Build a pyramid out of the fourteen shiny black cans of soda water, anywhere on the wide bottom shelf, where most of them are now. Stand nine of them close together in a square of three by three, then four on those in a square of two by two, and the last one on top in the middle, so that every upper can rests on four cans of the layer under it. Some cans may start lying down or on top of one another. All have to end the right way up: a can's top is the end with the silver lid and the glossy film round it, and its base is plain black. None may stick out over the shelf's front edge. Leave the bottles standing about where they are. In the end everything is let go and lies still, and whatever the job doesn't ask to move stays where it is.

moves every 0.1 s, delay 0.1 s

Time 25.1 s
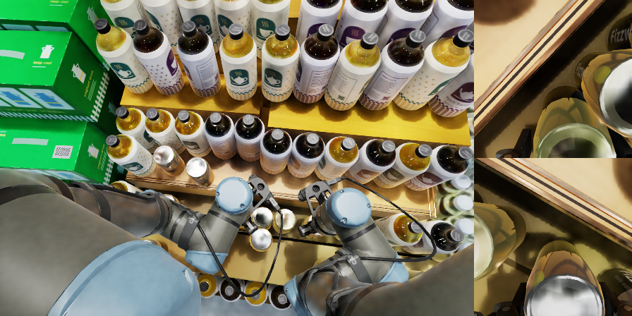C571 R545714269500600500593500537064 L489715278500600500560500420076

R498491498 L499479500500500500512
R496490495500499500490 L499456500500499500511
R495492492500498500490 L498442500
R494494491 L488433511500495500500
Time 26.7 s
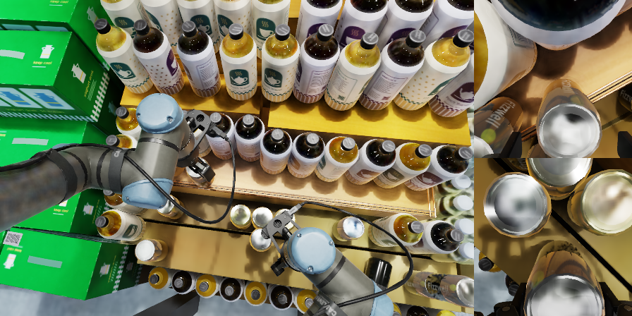C571 R525705250500600500580500560064 L459682307500600500579500438087

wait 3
R495507507 L500508501
R490515514 L502516502
R488521517 L502520502
R490522514 L503518502
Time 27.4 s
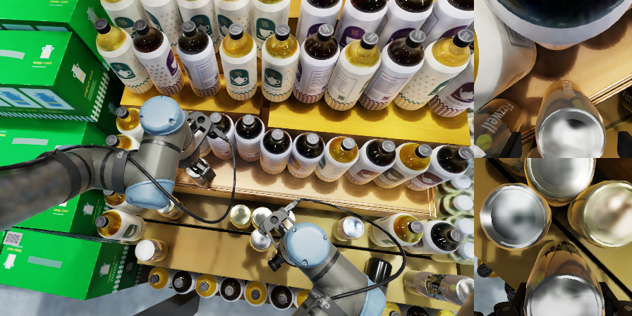C571 R522709254500600500580500560064 L460687307500600500579500439087

R495517508 L501513501
R497513504 L501510500
R500507501 L500503500500500500460
R500506500 L500500499500500500460
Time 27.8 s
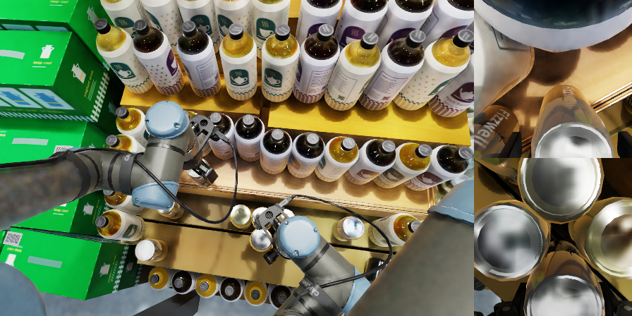C571 R520714256500600500580500560064 L460690307500600500579500439086

R500503500 L500496499500500500460
R500502500 L500494500500500500460
R499500500500499500514 L503488492500501500460
R500500500500499500506 L505483484500501500460
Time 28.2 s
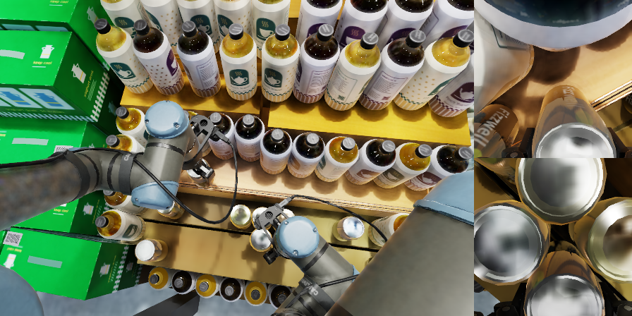C571 R521715256500600500580500560064 L460689307500600499579499439065

R500500500500500500511 L512482459501504500460
R500500500500500500507 L517485440500506500490
R500487500500500500517 L522491425500509500490
R500475500500500500512 L523493425500510500490
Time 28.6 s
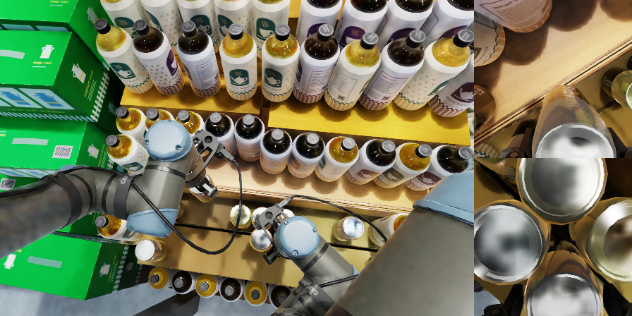C571 R520715256500600499579500561076 L465684288500600499575499433065

R510466494500500500512 L525501424501511500490
R520467488 L526505424501511500490
R544478474 L526517435500510500490
R560487465 L526525445500508500490
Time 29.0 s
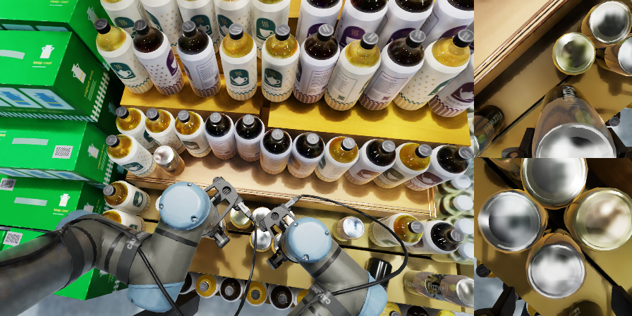C571 R527703252500600500579500561087 L474685261500600500565500424065

R570502458 L521538475500506500490
R566507461 L515546496500504500490
R547515472 L506543509
R531517482 L502535504
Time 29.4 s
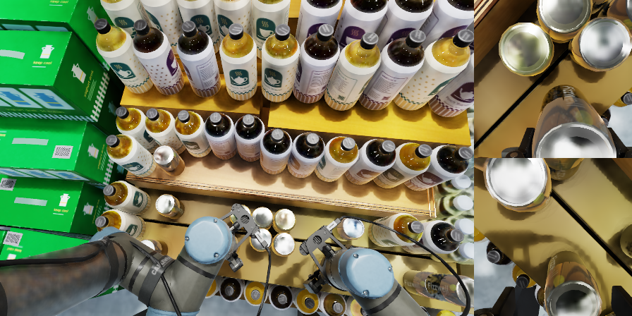C571 R550705238500600500579500561087 L480700256500600500560500420065

R511513493 L500518500
R506506496 L500508500
hold
hold
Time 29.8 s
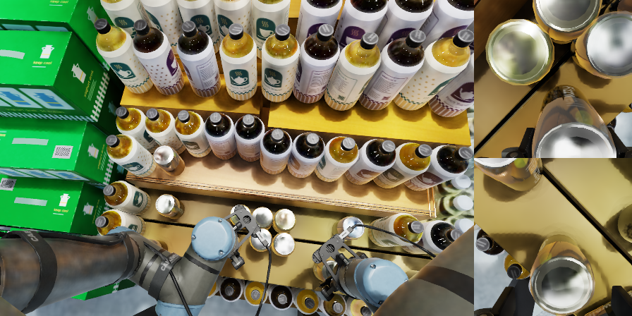C571 R553708237500600500579500561087 L480705256500600500560500420065

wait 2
R499508501 L507507505
R498516502 L515514511
R497520503 L518521514
R498518502 L516521511
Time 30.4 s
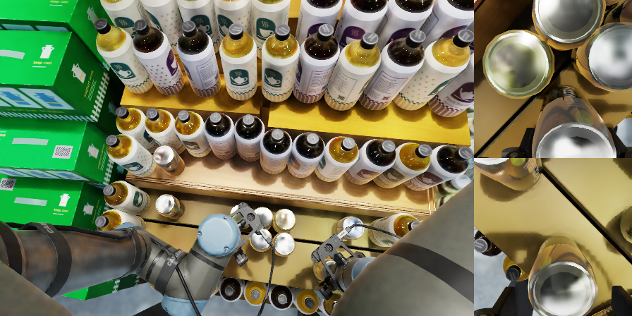C571 R553712237500600499579500561087 L484709259500600500560500420065

R498513502 L509518506
R499510501 L505513503
R499503501501500500460 L501508501
R499500500501500500460 L501506501
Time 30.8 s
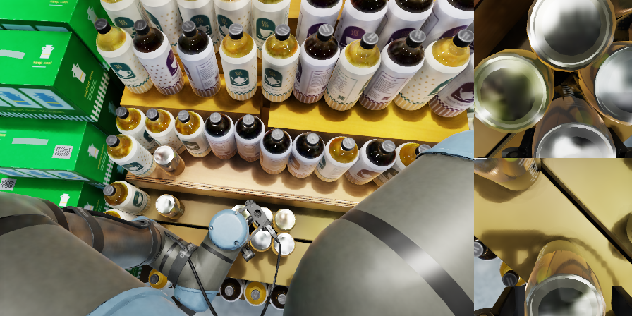C571 R552716237500600500579500561087 L486714261500600500560500420065

R499496501500500500460 L501503501
R500495500500500500460
R498491500500500500460 L501500500500500500514
R497490499500500500460 L501500500500500500505
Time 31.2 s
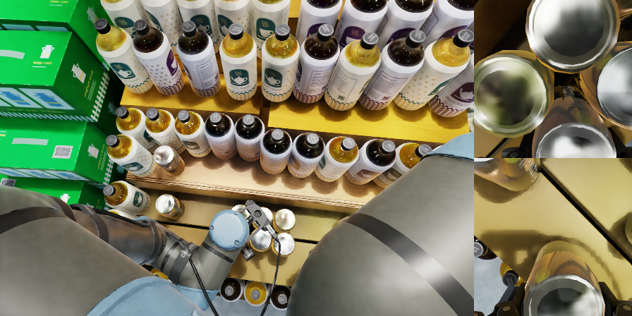C571 R552714237500600500579500561064 L487715261500600500560500420065

R493490499500500500460 L500500500500500500511
R490492498 L500500500500500500505
R488494496 L500488500500500500515
R487495496 L500477500500500500512
